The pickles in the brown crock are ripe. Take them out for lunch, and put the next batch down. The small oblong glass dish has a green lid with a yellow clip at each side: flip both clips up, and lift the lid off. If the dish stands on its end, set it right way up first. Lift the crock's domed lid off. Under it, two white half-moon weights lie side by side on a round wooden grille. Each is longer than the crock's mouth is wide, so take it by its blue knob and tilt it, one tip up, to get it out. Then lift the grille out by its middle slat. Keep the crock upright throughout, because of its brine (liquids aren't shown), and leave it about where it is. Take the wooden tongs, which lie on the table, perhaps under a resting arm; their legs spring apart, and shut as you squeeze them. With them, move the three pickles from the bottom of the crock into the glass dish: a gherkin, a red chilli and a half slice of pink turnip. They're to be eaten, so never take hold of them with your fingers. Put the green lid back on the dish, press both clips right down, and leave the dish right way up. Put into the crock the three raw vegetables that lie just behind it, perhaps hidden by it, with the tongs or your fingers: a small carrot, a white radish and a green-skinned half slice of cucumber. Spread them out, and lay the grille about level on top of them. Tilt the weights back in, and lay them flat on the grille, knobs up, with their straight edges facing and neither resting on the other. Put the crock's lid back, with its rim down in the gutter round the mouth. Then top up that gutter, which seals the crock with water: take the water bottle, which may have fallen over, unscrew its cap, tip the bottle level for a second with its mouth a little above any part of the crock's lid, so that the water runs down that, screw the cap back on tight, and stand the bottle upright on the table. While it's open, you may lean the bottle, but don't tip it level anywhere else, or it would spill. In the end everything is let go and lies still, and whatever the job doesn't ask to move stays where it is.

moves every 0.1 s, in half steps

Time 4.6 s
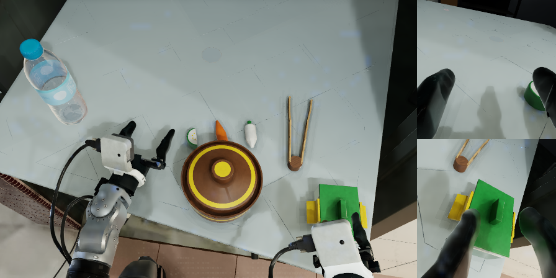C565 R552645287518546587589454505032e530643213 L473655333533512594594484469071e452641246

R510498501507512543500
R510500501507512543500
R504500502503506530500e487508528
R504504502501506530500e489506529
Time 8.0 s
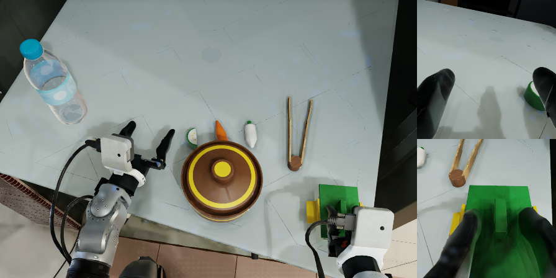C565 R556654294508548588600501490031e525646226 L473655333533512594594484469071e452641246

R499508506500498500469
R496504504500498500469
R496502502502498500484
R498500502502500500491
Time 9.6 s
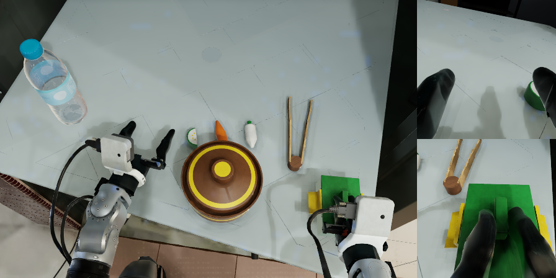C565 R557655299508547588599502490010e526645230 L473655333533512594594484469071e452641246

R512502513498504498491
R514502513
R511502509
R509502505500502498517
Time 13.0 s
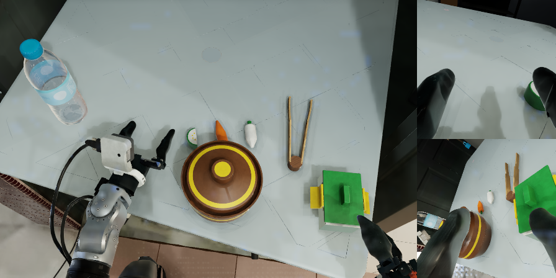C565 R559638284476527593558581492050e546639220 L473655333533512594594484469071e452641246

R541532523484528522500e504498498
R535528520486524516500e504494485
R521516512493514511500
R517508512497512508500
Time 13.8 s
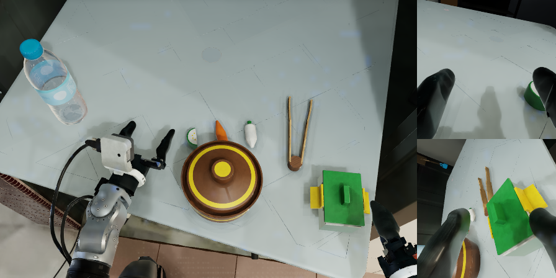C565 R567645290490537592547584472050e547639220 L473655333533512594594484469071e452641246

R515504508497510506500
R515506506497510506500
R513506505497508506500
R508504501501506506500
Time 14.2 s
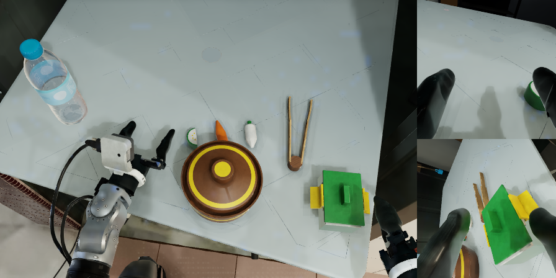C565 R569647292494539592544584467050e547639221 L473655333533512594594484469071e452641246

R504500498
R504498498
R506498495
R504498496
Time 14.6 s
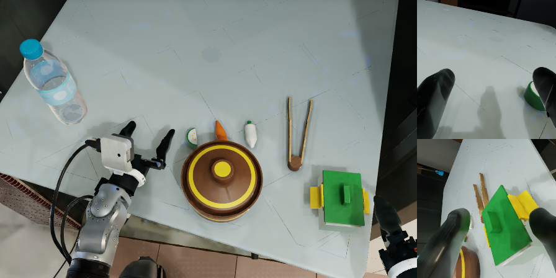C565 R569647292494539592543584467050e547639221 L473655333533512594594484469071e452641246

R504498498
hold
hold
hold
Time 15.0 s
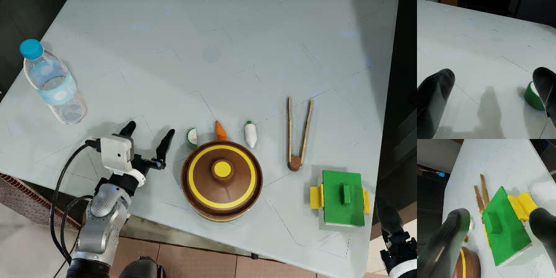C565 R569647291495538592542585468050e547639221 L473655333533512594594484469071e452641246

hold
R502516516
R504532534
R504550538
R501560530
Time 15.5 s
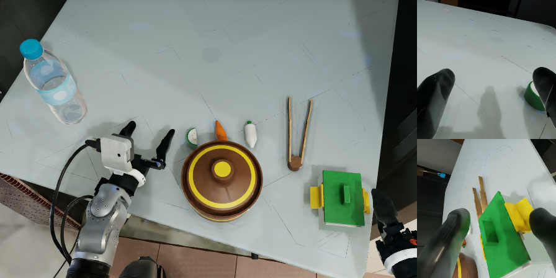C565 R569651296494537593542585469050e547639224 L473655333533512594594484469071e452641246

R499562522
R496558521
R496542515
R483522510
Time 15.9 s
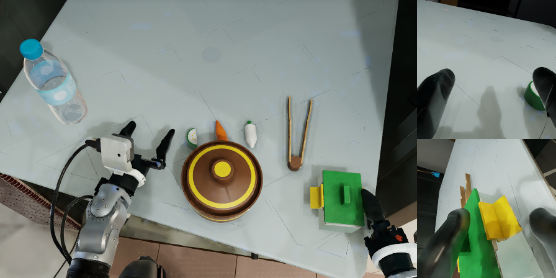C565 R569660299494538592541585467050e546640225 L473655333533512594594484469071e452641246

R473508509
R473500507
R486496504500494486495
R492498501499490478495
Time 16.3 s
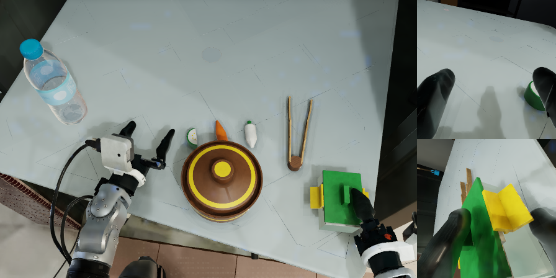C565 R565661299494538592544584468047e543641224 L473655333533512594594484469071e452641246

R496500498501488470491
R496500500501488470493
R498496498500486464492
R498496498499484460493
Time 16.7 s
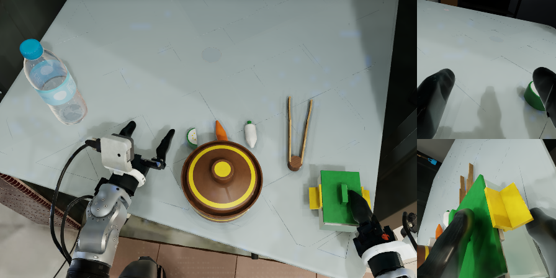C565 R565659299494537593558577473042e545640222 L473655333533512594594484469071e452641246

R500498496499484456493
R502500496499484456504
R500500496499484456500
R500496498501482458500
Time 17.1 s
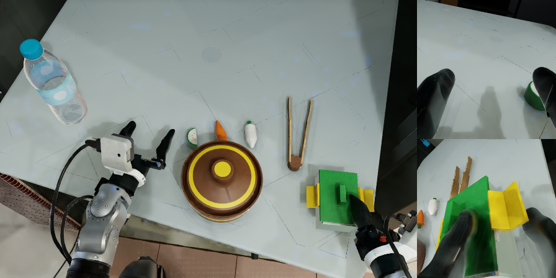C565 R566659298495538593579558481036e547638219 L473655333533512594594484469071e452641246

R500496498501484458507
R500494498501484458500
R500494498501484456505
R498492498501482456500
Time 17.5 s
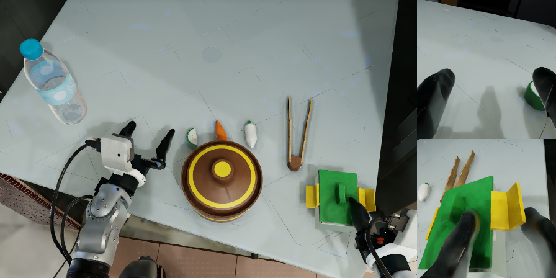C565 R566658298495538593592537490032e549637217 L473655333533512594594484469071e452641246

R498494500501488470500
R498498500500494486500
hold
R502500500500500496514
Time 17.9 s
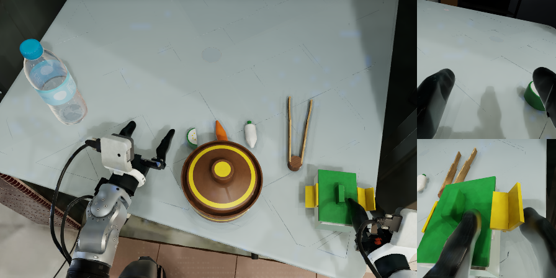C565 R566657297494538592595529494034e549636216 L473655333533512594594484469071e452641246

hold
R504500500500500496493
R502498500500500496487
R502498500500500498493
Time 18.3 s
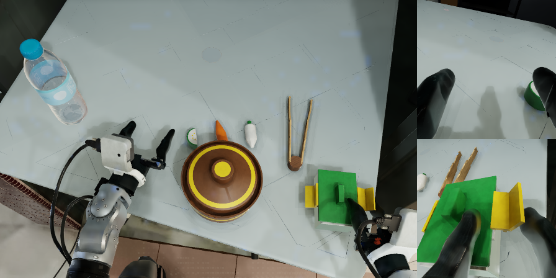C565 R566657297494538592596528494032e549636216 L473655333533512594594484469071e452641246

hold
hold
hold
R506494499500500500511
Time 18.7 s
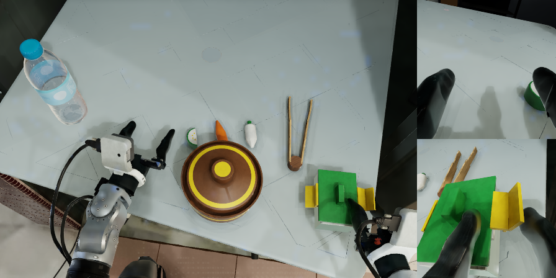C565 R566657297495538592596528494034e550636216 L473655333533512594594484469071e452641246

R508488501500500500511
R506460499500500498506
R498434500502500498500
R488432499500496484500
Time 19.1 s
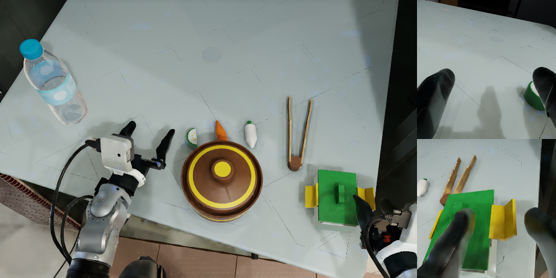C565 R567650297496539592597524494042e552634215 L473655333533512594594484469071e452641246

R480448498497494470500
R475464497496492462500
R475470497497492460500
R475480497495492458505
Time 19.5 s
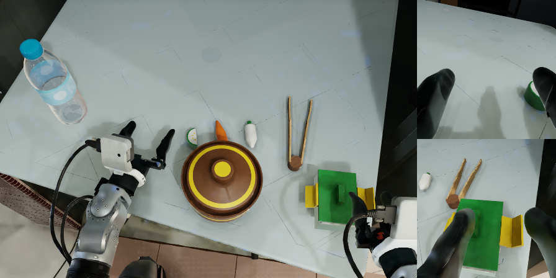C565 R563644297499541591600506498042e554632214 L473655333533512594594484469071e452641246

R475482497495494458505
R475488497495494458500
R477494497495492458500
R479498496495492458500
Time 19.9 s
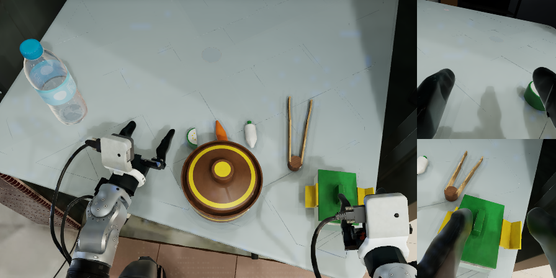C565 R559641296506543590597477504046e557629214 L473655333533512594594484469071e452641246

R479500496495494458500
R477500497495494458500
R479502496495494456500
R479504496495494456505
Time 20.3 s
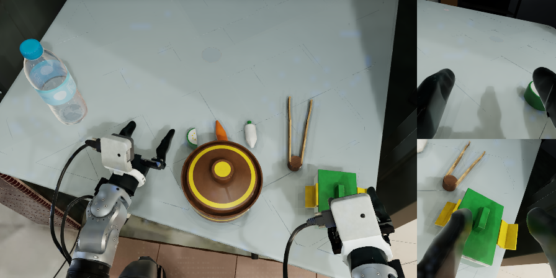C565 R555641295513544589588453510047e559626215 L473655333533512594594484469071e452641246

R479506496495494458505
R479510496495494458500
R479514496495494458500
R481518496495494460500
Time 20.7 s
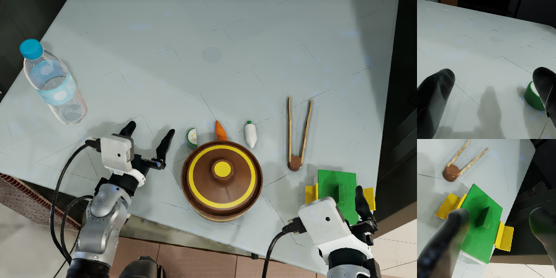C565 R551642295520542589573433515050e562624219 L473655333533512594594484469071e452641246

R483518496496494464500
R487516495497496470500
R494510497498498482500
R494510499498498484500
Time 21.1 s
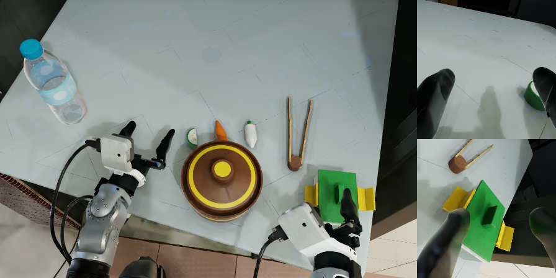C565 R548645294523541588561423519050e562624223 L473655333533512594594484469071e452641246

R494508499500498482500
R492508501499498478500
R492512499499498478500
R494508499500498486500
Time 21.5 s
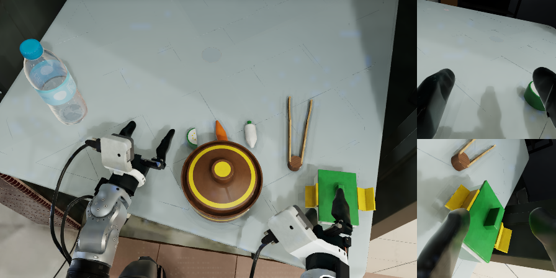C565 R547646294526539589552417521050e562625226 L473655333533512594594484469071e452641246

R498506498499500492500e503498510
Re503496508
hold
hold
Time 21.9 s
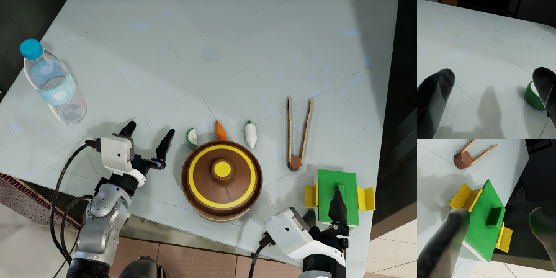C565 R546647294526538588550416521050e562625227 L473655333533512594594484469071e452641246

hold
hold
hold
hold
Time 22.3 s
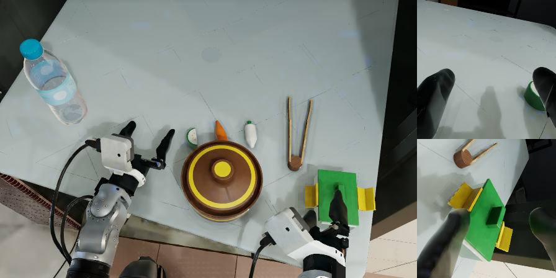C565 R547647294527538588550416521050e562625227 L473655333533512594594484469071e452641246

hold
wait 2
R492516517
R482532534
R486548536
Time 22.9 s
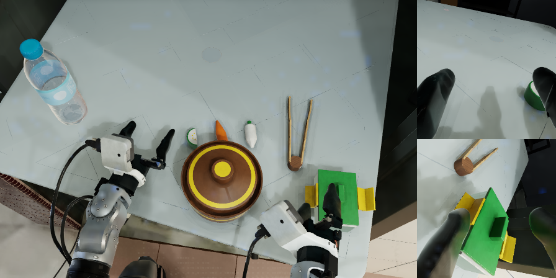C565 R545648297527537589550416520050e561627230 L473655333533512594594484469071e452641246

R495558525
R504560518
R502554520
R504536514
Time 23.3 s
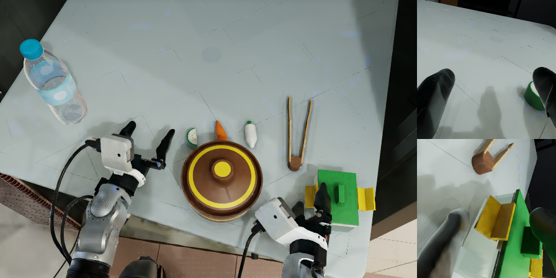C565 R545659301527538588550416521050e559629231 L473655333533512594594484469071e452641246

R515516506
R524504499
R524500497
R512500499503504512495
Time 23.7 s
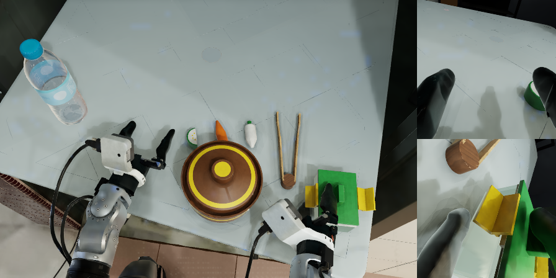C565 R548661301527538589549416521050e560628230 L473655333533512594594484469071e452641246

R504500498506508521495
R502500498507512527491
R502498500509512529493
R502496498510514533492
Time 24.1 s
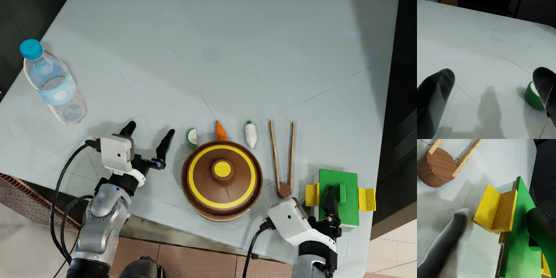C565 R549660301527537589560421514043e559629227 L473655333533512594594484469071e452641246

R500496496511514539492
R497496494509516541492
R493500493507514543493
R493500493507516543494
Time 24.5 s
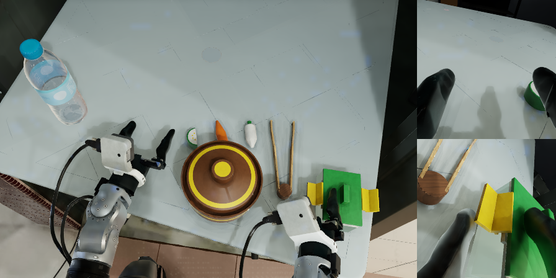C565 R548659301527536589579438501038e557631223 L473655333533512594594484469071e452641246

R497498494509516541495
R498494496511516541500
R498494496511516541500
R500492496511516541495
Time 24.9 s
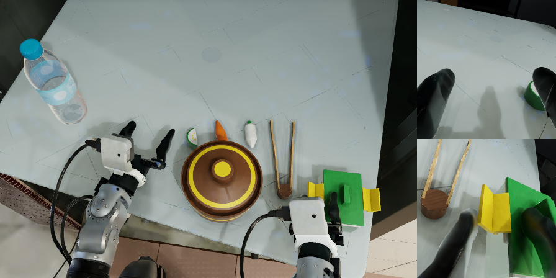C565 R548658300528536589590459489034e554633220 L473655333533512594594484469071e452641246

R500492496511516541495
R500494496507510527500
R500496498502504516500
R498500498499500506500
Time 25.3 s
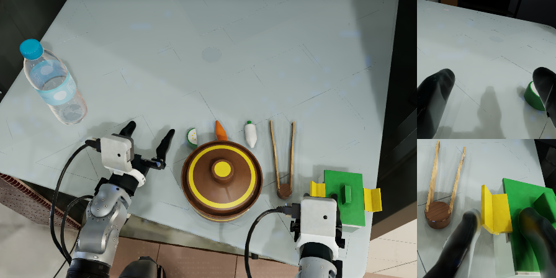C565 R548657300528537589594472482031e552634218 L473655333533512594594484469071e452641246

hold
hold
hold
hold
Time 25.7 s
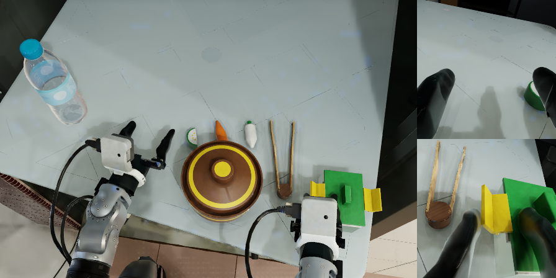C565 R548657300528538588595473482031e552634218 L473655333533512594594484469071e452641246

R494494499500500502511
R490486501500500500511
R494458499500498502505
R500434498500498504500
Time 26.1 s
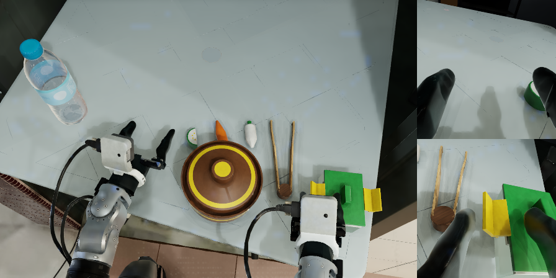C565 R547653300527538588595474482041e553634218 L473655333533512594594484469071e452641246

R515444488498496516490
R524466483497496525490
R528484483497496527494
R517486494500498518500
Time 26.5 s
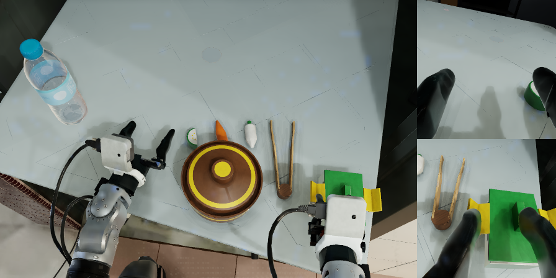C565 R551648297520543588598485485031e556630216 L473655333533512594594484469071e452641246

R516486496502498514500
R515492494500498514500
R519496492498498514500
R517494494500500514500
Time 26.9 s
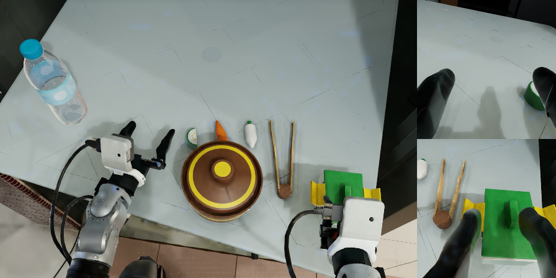C565 R553646295515546588599493487031e557628213 L473655333533512594594484469071e452641246

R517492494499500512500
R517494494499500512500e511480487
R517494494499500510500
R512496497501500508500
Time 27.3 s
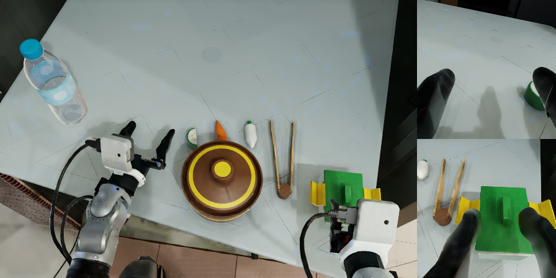C565 R555646294511548587599499488031e559625211 L473655333533512594594484469071e452641246

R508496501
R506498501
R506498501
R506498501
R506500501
